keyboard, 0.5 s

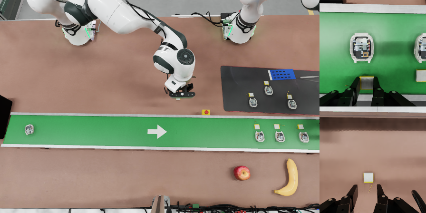R 91 979 428, 0 100 0, -100 0 -2, 38. L 821 951 238, -3 100 -2, -100 -3 0, 26. Camera 1055, -1 94 33, 100 2 0

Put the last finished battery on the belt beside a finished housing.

L> x26
